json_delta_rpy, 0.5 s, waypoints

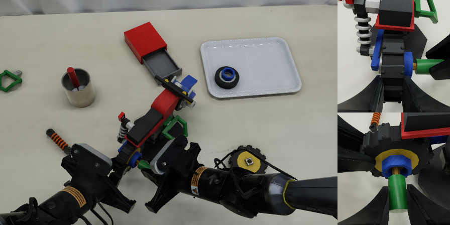R 208 25 86, 40 68 -62, 80 -59 -13, 18. L 212 94 92, 64 -47 -60, -59 -81 1, 21. Camera -6 20 737, 47 -5 -88, -4 -100 4

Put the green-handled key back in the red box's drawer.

{"right": {"position": {"x": 0.8, "y": -3.5, "z": 1.6}, "rotation": {"roll": 9.4, "pitch": 11.3, "yaw": 0.0}, "grip": 0.00}, "left": {"position": {"x": -2.1, "y": -3.0, "z": 0.1}, "rotation": {"roll": 0.1, "pitch": 0.1, "yaw": -1.2}, "grip": 0.00}}
